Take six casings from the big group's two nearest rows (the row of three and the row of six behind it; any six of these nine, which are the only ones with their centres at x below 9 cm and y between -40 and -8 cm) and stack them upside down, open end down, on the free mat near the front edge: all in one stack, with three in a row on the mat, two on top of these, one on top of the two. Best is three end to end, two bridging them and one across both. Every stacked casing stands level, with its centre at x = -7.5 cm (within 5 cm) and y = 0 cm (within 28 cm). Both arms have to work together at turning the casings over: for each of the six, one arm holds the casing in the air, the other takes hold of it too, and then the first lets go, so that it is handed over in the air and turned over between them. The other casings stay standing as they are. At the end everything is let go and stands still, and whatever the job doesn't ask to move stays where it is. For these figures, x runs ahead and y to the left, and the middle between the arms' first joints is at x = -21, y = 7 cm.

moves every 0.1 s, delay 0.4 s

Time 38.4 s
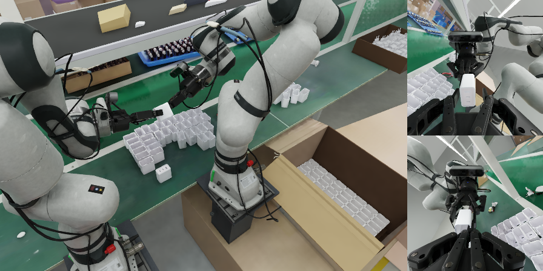C545 R458665445436526428458567561003e561566429 L458661439589514543541433438056e409553341

R499502501e495497500 L501502501499501501467
R499502501 L502503501499502501467
R501502502500500499515 L502503501499502501467
R502502503500500499515 L502502501
R510501508500500499513 L502502501
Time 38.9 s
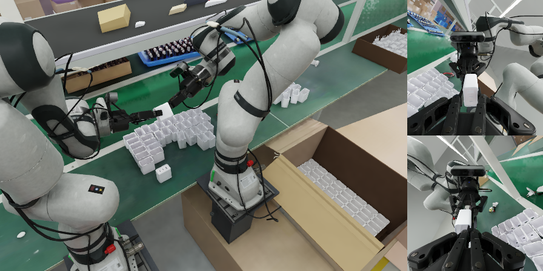C545 R458665445436526427458567561003e561566429 L457661440589515544542433439032e409553341

R517500512 L502502501
R527499517 L501503501
R534499520 L500503501
R537500519502500494500 L498504499498502505490
R537500517503501488500 L497504498497503510490
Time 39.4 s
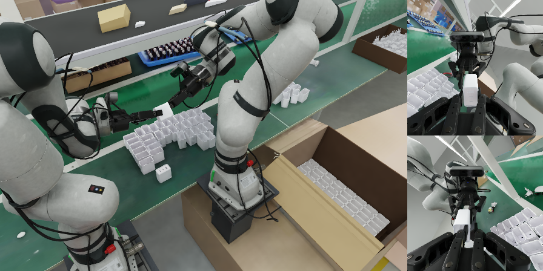C545 R458665446436526428458567562018e560565429 L457661440589515544542433438032e409553341

R535499513504504481500 L494505496495505516490
R532498509504506475500 L494503494495506520490
R529497506504507472500 L492503490495507522490
R527497504504508472500 L491504486495507523490
R525499503504509472500 L490508482495507523490
